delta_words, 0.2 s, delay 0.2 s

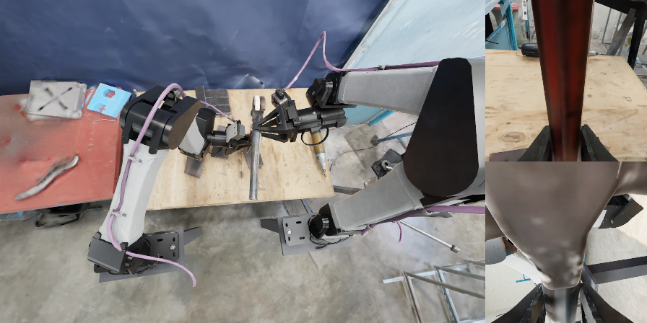R 68 409 213, -97 22 -13, 22 97 0, 23. L 64 630 274, 97 22 3, 5 -9 -100, 19. Camera 754, 6 95 30, 100 -6 0

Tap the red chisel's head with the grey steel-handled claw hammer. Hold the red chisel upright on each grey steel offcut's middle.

R right 9 down 11 near 10 tipaway 2 tipright 2 close 23 L right 11 away 10 tipaway 5 tipright 2 close 19
